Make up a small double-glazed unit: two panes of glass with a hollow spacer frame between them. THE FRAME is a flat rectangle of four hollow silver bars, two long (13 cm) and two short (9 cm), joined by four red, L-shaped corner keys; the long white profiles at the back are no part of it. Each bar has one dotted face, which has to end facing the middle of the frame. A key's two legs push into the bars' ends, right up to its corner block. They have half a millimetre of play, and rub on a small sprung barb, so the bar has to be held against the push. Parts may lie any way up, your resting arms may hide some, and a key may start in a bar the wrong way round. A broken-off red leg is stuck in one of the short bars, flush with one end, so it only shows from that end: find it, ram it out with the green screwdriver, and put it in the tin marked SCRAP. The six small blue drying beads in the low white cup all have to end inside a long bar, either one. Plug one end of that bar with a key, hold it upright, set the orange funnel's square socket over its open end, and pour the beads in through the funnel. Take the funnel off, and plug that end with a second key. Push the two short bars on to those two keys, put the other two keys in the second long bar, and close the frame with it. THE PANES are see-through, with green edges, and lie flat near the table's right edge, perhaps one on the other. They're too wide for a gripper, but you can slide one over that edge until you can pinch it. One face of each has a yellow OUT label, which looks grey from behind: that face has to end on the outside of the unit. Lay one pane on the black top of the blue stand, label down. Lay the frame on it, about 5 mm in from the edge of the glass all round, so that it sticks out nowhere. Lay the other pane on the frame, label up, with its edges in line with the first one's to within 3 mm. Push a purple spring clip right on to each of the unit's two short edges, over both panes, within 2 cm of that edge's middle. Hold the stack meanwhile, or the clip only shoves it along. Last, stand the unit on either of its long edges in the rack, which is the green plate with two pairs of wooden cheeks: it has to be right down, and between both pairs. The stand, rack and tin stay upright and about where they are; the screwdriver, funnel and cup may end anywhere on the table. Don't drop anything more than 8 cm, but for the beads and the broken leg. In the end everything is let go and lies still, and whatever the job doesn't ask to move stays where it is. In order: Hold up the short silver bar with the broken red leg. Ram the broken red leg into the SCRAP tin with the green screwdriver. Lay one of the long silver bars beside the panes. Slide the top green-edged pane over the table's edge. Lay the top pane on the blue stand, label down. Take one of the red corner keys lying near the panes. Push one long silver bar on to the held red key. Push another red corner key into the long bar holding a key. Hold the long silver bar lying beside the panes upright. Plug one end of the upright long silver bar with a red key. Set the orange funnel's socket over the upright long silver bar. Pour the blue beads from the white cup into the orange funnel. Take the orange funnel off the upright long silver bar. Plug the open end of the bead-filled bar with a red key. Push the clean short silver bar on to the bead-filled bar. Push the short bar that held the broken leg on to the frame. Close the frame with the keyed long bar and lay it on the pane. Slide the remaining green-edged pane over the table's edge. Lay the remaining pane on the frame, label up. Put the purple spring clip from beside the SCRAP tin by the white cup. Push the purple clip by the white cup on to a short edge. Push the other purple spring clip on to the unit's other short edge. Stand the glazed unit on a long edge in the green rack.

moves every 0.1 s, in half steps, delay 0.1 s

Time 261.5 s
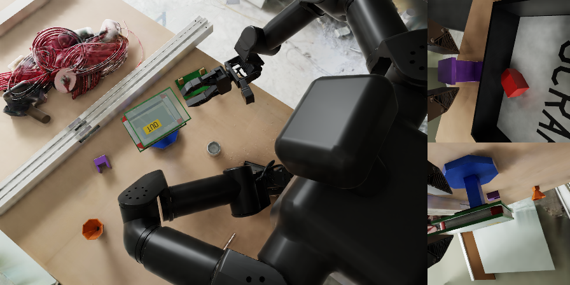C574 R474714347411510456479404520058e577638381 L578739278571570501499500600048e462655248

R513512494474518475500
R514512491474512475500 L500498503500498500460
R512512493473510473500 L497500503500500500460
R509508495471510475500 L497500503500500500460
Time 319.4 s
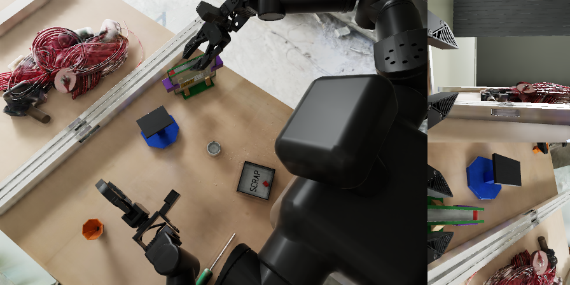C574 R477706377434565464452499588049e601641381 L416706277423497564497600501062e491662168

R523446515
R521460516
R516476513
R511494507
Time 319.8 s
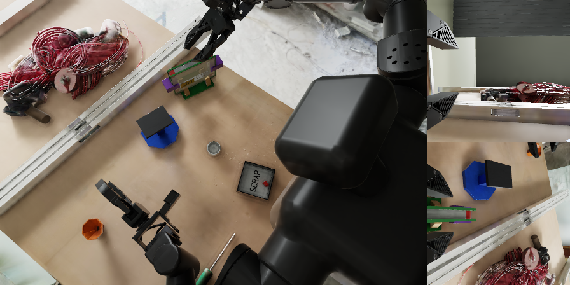C574 R480695379433565464452499588049e605636382 L416706277423497564497600501062e491662168

R509502505
R508508504
R508508504
R508508504
R508508504
R507508505
R507510505
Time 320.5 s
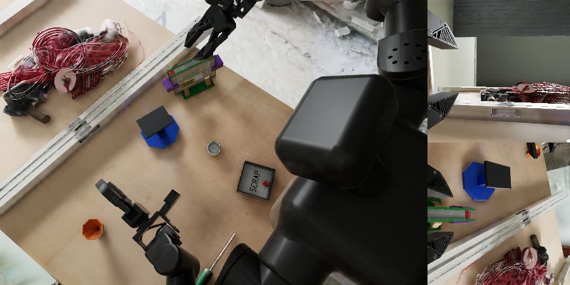C574 R481694379433565464452499588049e605635382 L416706277423497564497600501062e491662168

R505508503
R505508503
R505506503
R505508503
R505508503
R505508503
R505508503
R505506503
R505506503
R503506503
R501504502
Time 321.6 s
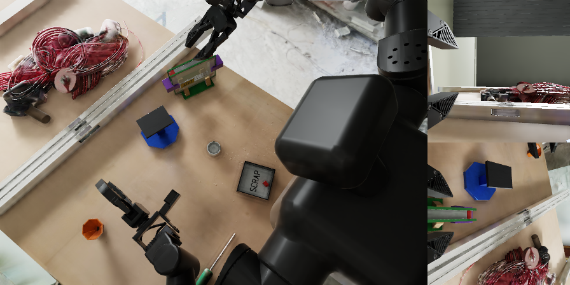C574 R481694379434566464452499588049e605635382 L416706277423497564497600501062e491662168

R501504502
R502504499
hold
hold
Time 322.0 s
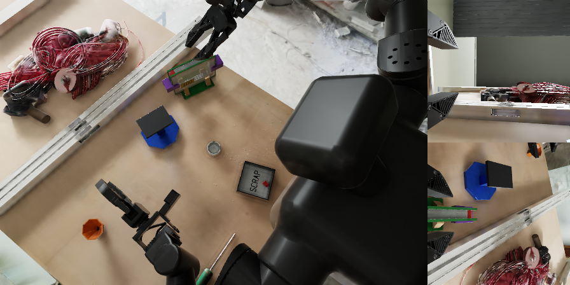C574 R481694379434566464452499588049e605635382 L416706277423497564497600501062e491662168

hold
hold
hold
hold
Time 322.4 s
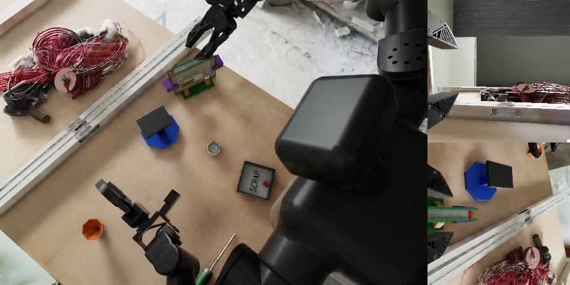C574 R481694379434566464452499588049e605635382 L416706277423497564497600501062e491662168

hold
hold
hold
hold
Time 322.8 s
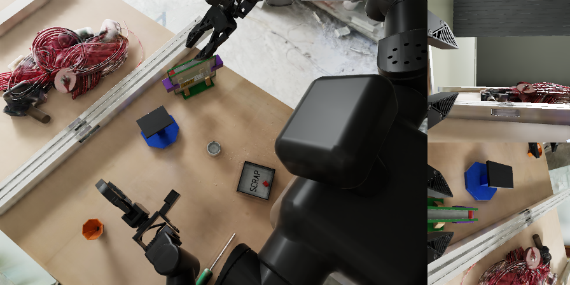C574 R481695379434566464452499588049e605635382 L416706277423497564497600501062e491662168

done
